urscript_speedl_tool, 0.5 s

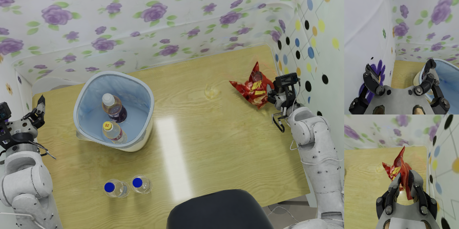R 373 1116 412, -31 49 81, 95 11 30, 19. L -419 819 250, -32 28 90, 94 -1 34, 120. Camera 1279, 0 97 26, 100 0 0

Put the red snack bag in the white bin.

speedl(in_tool([0.147, -0.156, -0.061, 0.08, 0.20, -0.11]), a=5) # right
rq_move(255) # right
speedl(in_tool([0.000, 0.000, 0.000, 0.00, 0.00, 0.00]), a=5) # left
rq_move(0) # left
